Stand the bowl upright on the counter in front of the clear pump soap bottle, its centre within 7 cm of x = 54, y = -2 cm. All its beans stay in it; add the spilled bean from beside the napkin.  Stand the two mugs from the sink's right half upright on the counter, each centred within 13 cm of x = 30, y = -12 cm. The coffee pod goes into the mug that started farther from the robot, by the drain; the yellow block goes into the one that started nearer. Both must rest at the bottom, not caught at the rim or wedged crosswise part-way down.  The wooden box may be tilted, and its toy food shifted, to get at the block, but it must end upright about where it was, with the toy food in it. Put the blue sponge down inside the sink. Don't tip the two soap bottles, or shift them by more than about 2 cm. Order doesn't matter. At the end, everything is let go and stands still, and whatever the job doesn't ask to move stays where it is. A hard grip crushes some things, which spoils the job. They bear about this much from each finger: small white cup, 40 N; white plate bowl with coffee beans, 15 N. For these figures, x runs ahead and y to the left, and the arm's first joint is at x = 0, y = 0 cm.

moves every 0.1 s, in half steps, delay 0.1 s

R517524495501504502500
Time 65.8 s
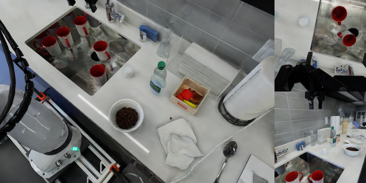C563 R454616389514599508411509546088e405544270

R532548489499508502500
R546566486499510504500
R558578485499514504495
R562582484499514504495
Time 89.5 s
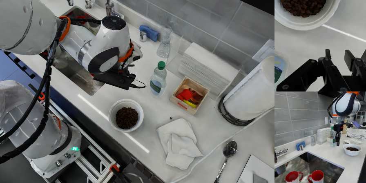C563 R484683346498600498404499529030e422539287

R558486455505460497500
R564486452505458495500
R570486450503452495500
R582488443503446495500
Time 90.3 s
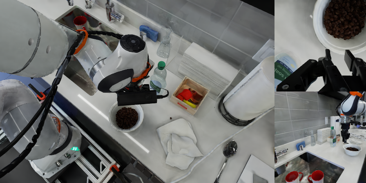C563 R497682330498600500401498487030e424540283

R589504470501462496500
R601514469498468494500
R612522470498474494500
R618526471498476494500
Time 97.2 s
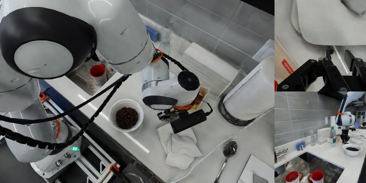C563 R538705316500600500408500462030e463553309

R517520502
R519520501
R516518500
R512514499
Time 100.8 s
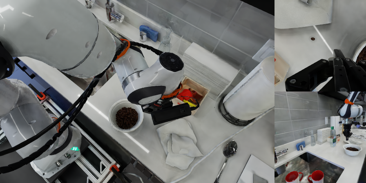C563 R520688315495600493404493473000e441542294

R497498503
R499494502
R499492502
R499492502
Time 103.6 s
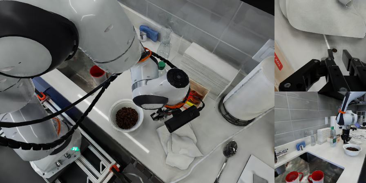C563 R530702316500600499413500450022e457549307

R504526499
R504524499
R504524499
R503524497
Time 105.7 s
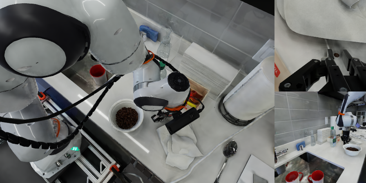C563 R531706315500600499414499449020e460551309

R498500499500500500480
R496500499500500500490
R496500499500500500492
R496500499500500500492
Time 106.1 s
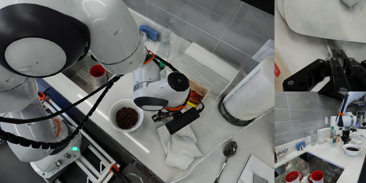C563 R531706315500600499414500449009e459550308

R496500499500500500492
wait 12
R496490499
R496482499
R496464499
R496448499
R473426499497512503492
R447410502493526506492
R410396505493530506492
R382390509493530506492
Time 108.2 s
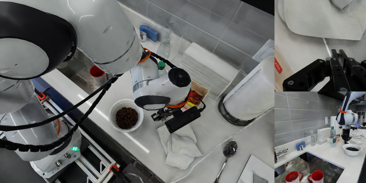C563 R528699314498600495410496456009e452547303

R363388507497528505492
R354388504499526504492
R390412500501520502492
R401426500500520500492
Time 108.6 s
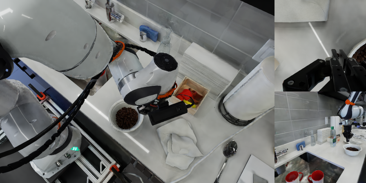C563 R511686315494600493406492466009e437541290

R406440498496524501492
R401446495492526502492
R405476492492526502492
R412500488492524500492
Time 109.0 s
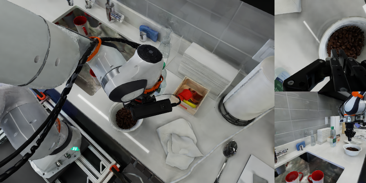C563 R498681317491599492404489476009e424540280

R426516485493520498492
R450530484493514498492
R477534490497508495492
R494534491497506495492
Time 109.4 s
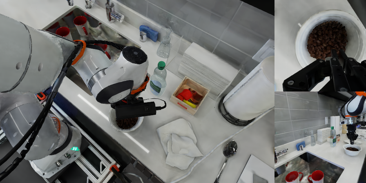C563 R487686316488599491402487483009e421540278

R502532491497504495492
R506524490495504497492
R510522491495504497492
R511518493495504497492
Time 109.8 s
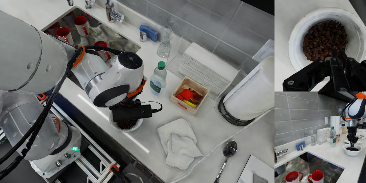C563 R486690316489599491402487483009e423540281

R512518493497504497492
R511518495
R511518495
R509518495
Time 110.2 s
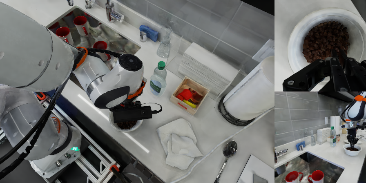C563 R487693316489599491402488483009e427540283

R509514495
R507508496
R507502496497504497514
R508498498499504496511
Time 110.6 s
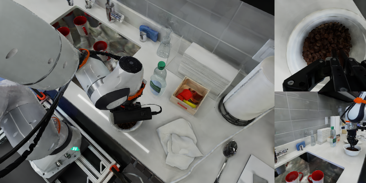C563 R486695315489599490402488483009e429540285

R510498497499504496511
R508496498
R508498498
R506498498
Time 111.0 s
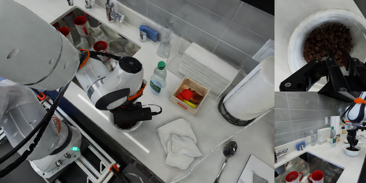C563 R487695315490599490402489485020e429540285

R504498501
hold
R501498504
R501498504
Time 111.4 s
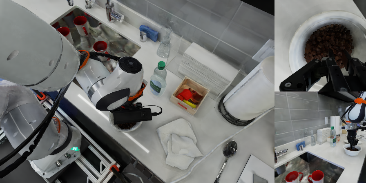C563 R487695315491599490402489485020e429540285

hold
hold
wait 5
R499474488499500502509
R500448477497500505509
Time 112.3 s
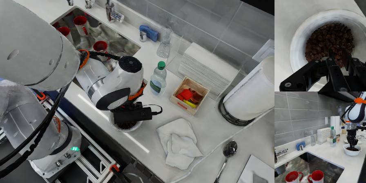C563 R488695315491599490402489485021e428540284

R505446447498500507540
R507452426498500507535
R505468412500498506535
R500480430500498506526
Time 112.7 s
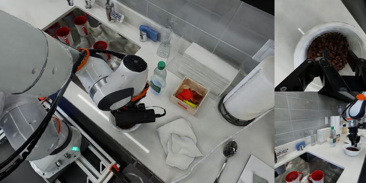C563 R490689308488598487402486487047e424540280

R498492438500498506540
R496500447500496506532
R497504449500496506524
R496504453499496504515
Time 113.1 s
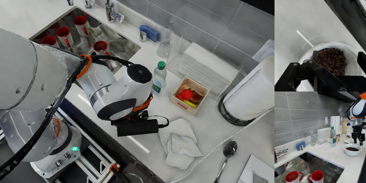C563 R490688300486598487402484487081e421540277

R497506457499496504507
R495506464499496504500
R495506466499496504500
R494508469499496504500
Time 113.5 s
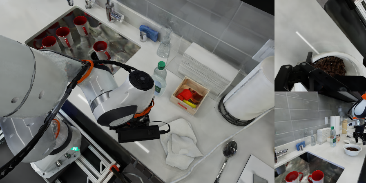C563 R491688296486598487402484487088e421540277

R494508469499496504500
R494508469499496504500
R493508475499496504500
R495506481
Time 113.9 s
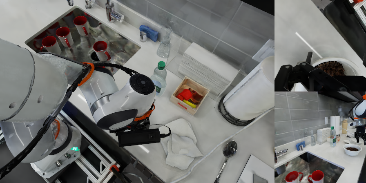C563 R491689293485598487402484487088e421540276

R494506485
R494506487
R494506487
R494506487
R495504489
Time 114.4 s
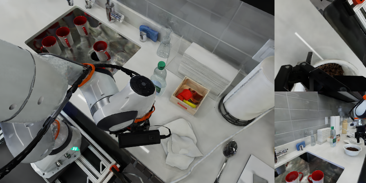C563 R491689292485598487402483486088e421540277

R498504492
hold
hold
hold
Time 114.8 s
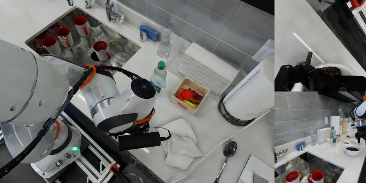C563 R490690291484598487403482486088e422540277

hold
hold
hold
hold
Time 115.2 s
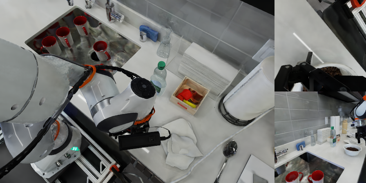C563 R490690291484598486403482485088e422540277

hold
R503518503
R505538505501500498500
R506556509
R503568510502498499500
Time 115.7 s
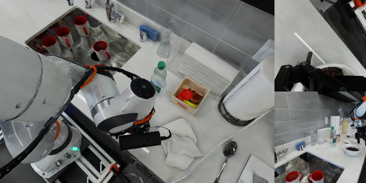C563 R491692292486598487403484485088e425540280

R497556519
R493540529502502501500
R493522537
R493510545
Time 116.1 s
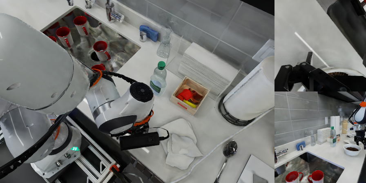C563 R491699294485598487403483484088e434540285

R494504549
R493502552500506500500
R489502561502510499500
R485502568501514498500
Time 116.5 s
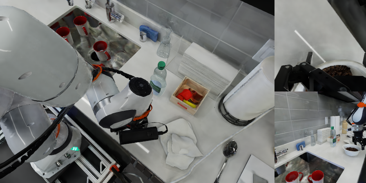C563 R490699300485598488403483484088e435540287

R484502579503518497500
R482502588503520495500
R479504592503520495500
R478504595505522495500
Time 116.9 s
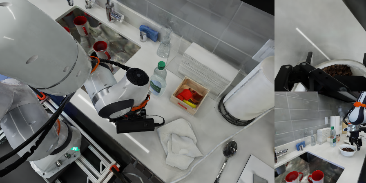C563 R488699311486599490401486491088e435540289

R477506593504524493500
R481506592504526493500
R481506592504528493500
R483506591504530493500
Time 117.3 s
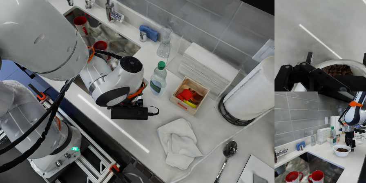C563 R486699324489599494401489501088e435540293

R487504592504532491500
R489504592504534491500
R492504593504538491500
R494506593504542491500
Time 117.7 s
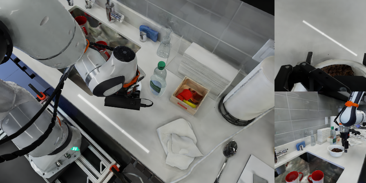C563 R484699336494600497401494516088e435541297

R496506594502544491500
R498506594502548491500
R501508595500552492500
R504508594500554494500
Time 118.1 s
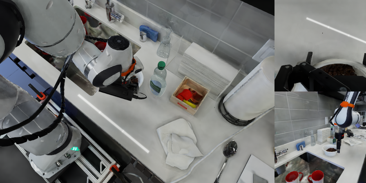C563 R484699349498600500407498537088e437542303

R508508591499556496500
R511508586499558498500
R513510579498556501500
R512510569498552501500
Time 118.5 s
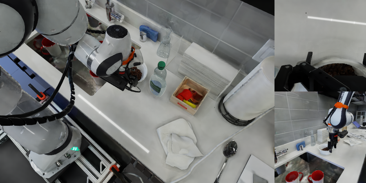C563 R486699362501600501420500560088e439543309

R509510556497544503500
R506508546497536503500
R504506538497530503500
R502504532497524503500
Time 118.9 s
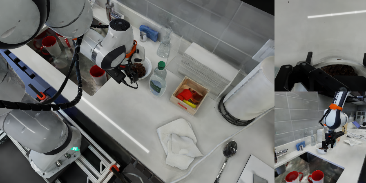C563 R488700369502600501432500574088e441545314

R499504527497520505500
R498504523497518505500
R498504523497518505500
R498502523497518503500
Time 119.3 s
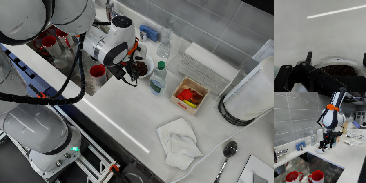C563 R490700372501600501438500579088e441546316

R495502522497516503500
R493502514497512503500
R492504508497508503500
R491504505495506503500
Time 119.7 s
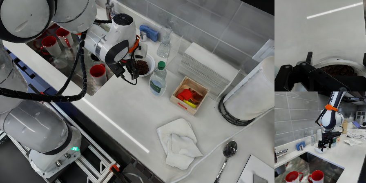C563 R490700374502600502442500581088e442547317

R490502503497506503500
R490502503497504503500
R494500502
R496500501
